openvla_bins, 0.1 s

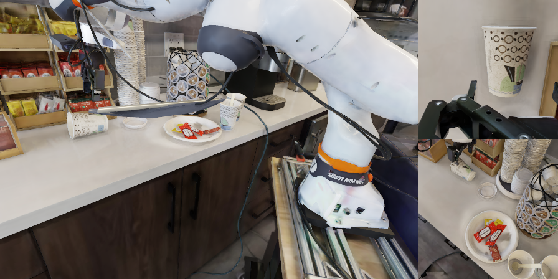R -395 -143 749, -23 90 38, -65 -43 62, 88. Camera 397, 9 -88 -47

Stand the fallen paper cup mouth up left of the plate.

128 128 127 127 128 128 255
